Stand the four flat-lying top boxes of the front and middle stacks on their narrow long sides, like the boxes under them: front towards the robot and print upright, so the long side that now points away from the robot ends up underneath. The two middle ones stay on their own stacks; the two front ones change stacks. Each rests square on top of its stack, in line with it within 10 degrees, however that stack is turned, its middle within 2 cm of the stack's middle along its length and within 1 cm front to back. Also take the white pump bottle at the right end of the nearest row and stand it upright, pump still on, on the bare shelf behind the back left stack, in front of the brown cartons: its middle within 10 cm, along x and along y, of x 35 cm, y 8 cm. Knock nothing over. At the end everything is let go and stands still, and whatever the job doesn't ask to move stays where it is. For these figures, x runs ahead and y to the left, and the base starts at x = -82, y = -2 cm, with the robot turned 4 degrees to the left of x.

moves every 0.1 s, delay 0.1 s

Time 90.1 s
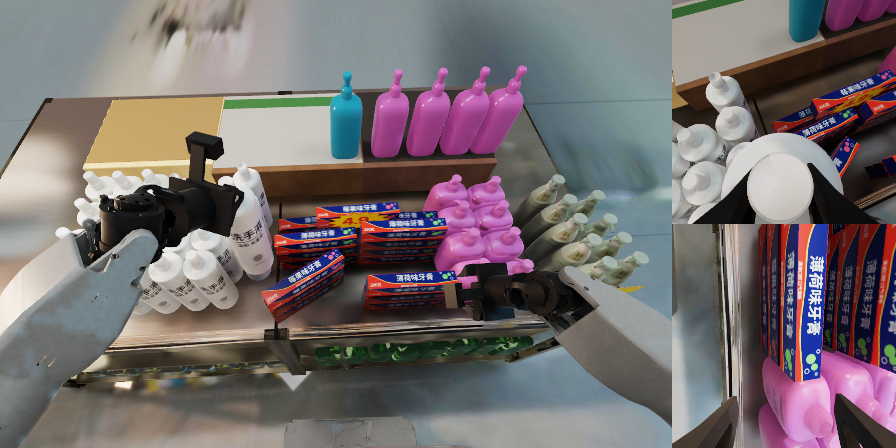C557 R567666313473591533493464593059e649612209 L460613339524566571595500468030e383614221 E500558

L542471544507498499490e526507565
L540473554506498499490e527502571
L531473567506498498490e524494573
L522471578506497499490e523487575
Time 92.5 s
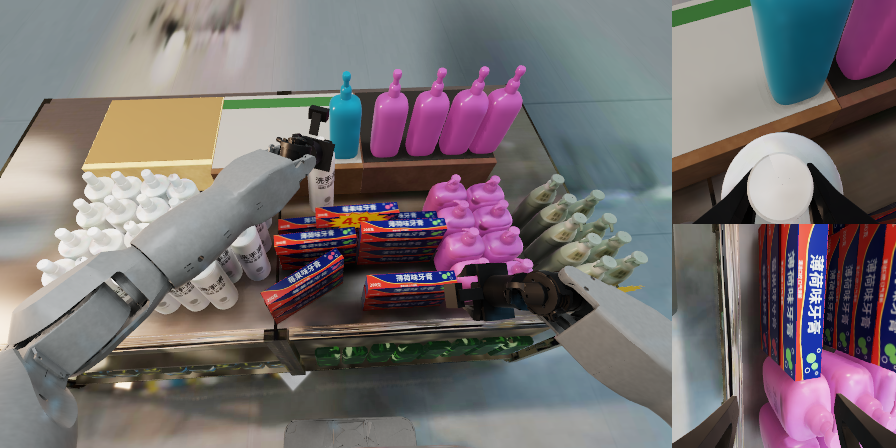C557 R567666313473591533493464593059e649612209 L493660405522566572595501470030e417612278 E500558

L503501512506499498490
L501498512505499498490
L503494512506499498490
L505492512506500497490e509503500
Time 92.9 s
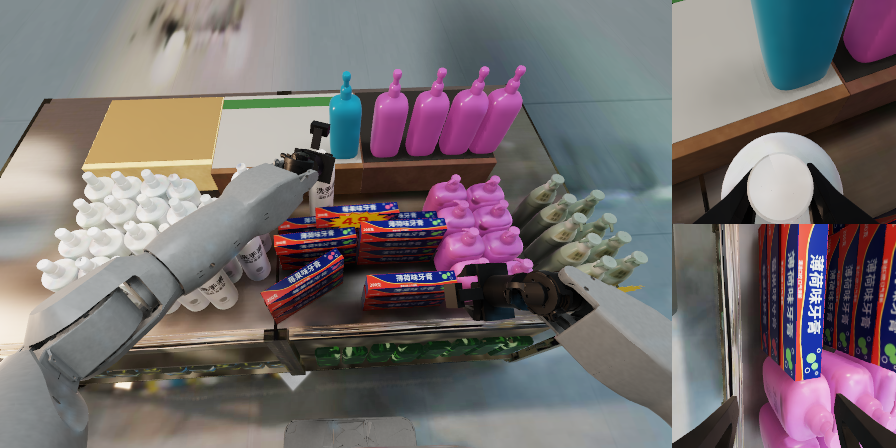C557 R567666313473591533493464593059e649612209 L491668405521566572595502470030e419615277 E500558

L506495507504500497490
L505498501502499497490
L504497500501499498490
L503502497
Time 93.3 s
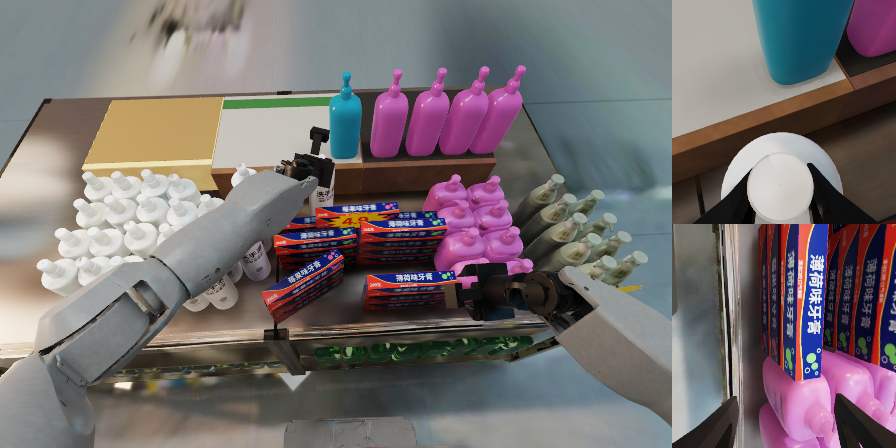C557 R567666313473591533493464593059e649612209 L491671405521566573596502471030e421617276 E500558

L503501497500500499535
L503499498500500499535
L503499499500500499528
L501500499500500499508
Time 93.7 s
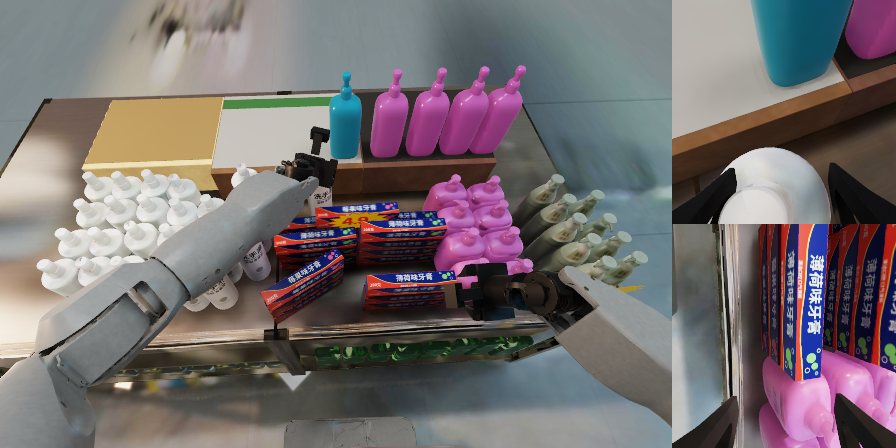C557 R567666313473591533493464593059e649612209 L492671405521565573596501471060e421617276 E500558

hold
hold
hold
L497494492
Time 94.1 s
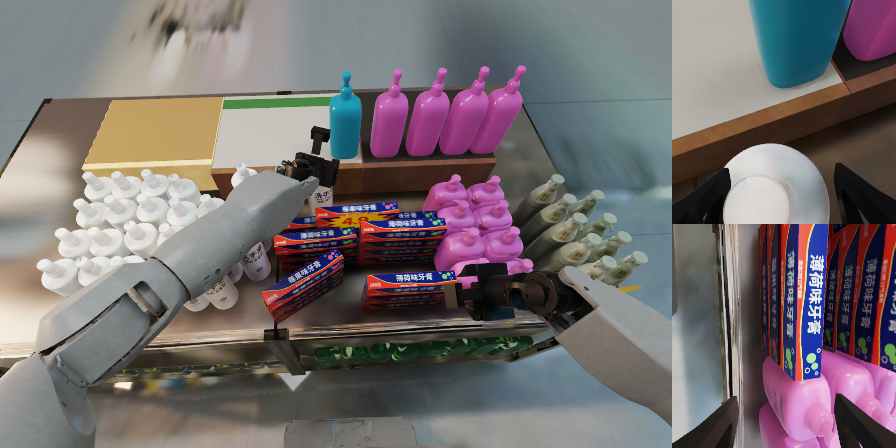C557 R567666313473591533493464593059e649612209 L492671405522565573596501470064e420617275 E500558

L495488484
L491479473
L485474467
L487467462
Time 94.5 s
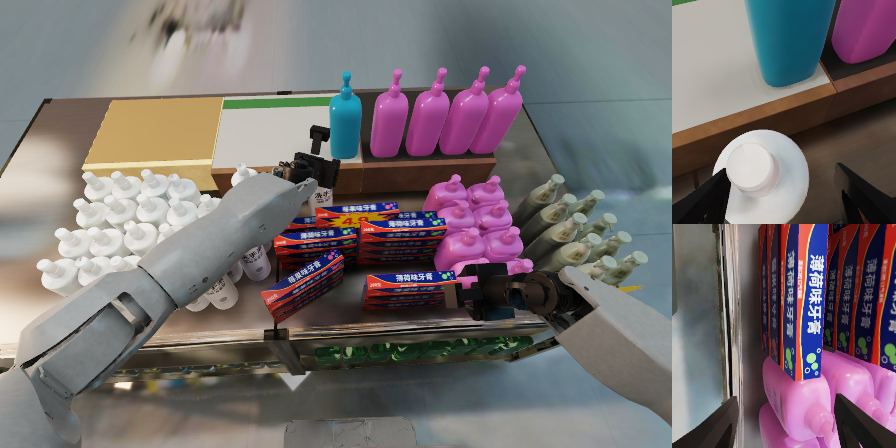C557 R567666313473591533493464593059e649612209 L492662396523564573595499470064e414617270 E500558

L490465462e475501475
L493462461e478501476
L495464460
L499471464
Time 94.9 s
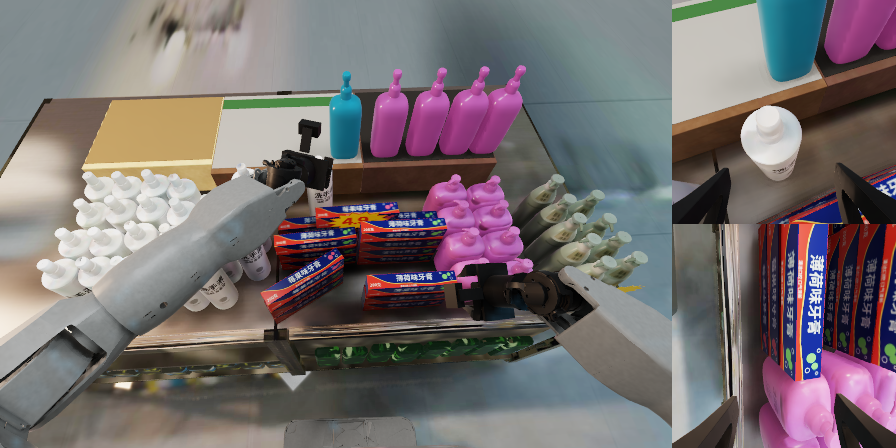C557 R567666313473591533493464593059e649612209 L489645382523564574596500471064e405617262 E500558

L497476472
L495488486
L497497495e494494500
L498502499e497495502
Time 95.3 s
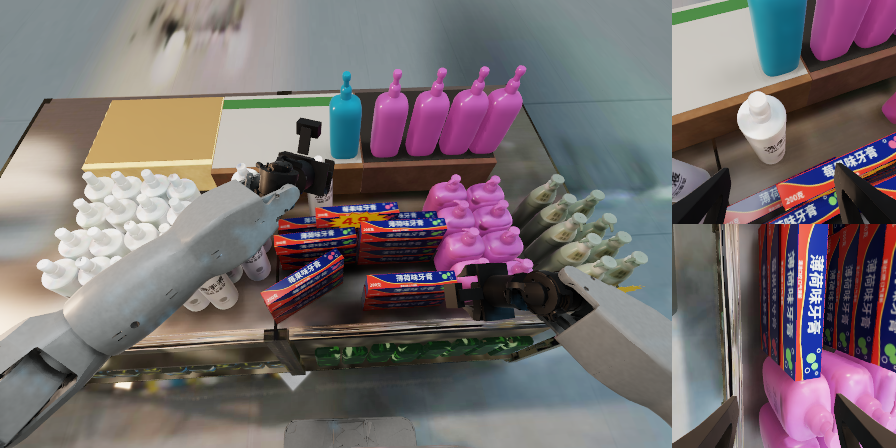C557 R567666313473591533493464593059e649612209 L489639375523564573595500470064e400616258 E500558

L498501499
L497497502
L497497502
L498498502
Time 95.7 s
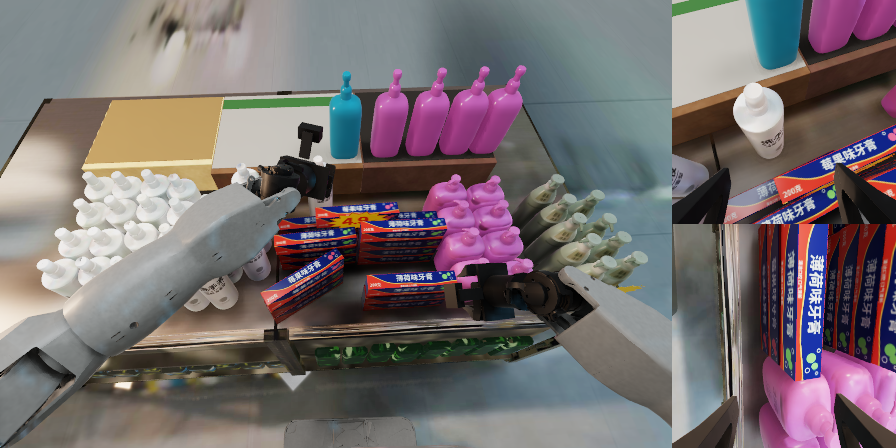C557 R567666313473591533493464593059e649612209 L490641374523565572595499470064e400616258 E500558

L498498502
L498498501
L498498501
L498498501
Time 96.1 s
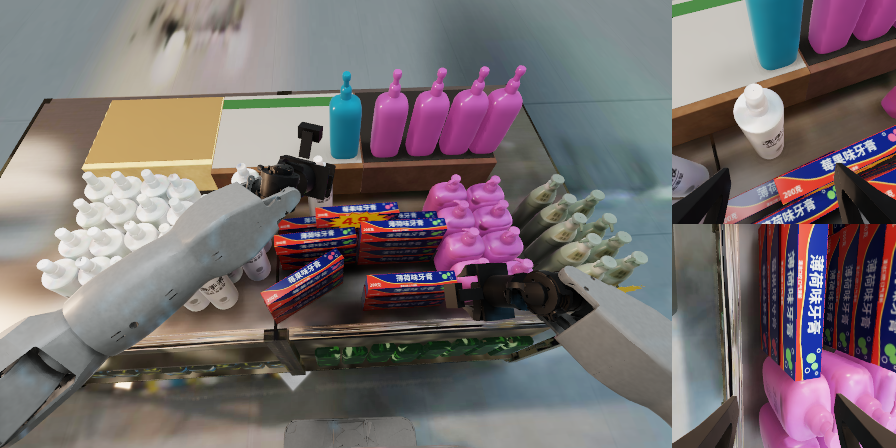C557 R567666313473591533493464593059e649612209 L490640374523565572595500470064e400615258 E500558

L498498501
L498499501
L499499501
hold
